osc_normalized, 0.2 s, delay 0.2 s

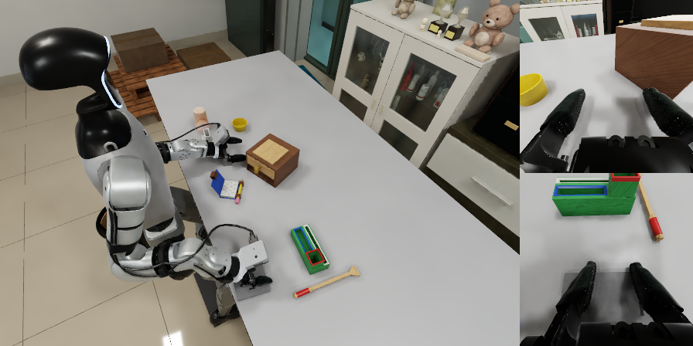R 214 -298 13, 74 -18 -64, -23 -97 1, 44. L 348 129 27, 95 -19 -24, -20 -98 -4, 78. Camera 63 -555 719, 31 59 -74, 89 -46 0

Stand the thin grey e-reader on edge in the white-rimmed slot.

[-0.025, 0.001, -0.003, 0.003, 0.006, -0.011, -0.13, 0.000, 0.000, 0.000, 0.000, 0.000, 0.000, -1.00]
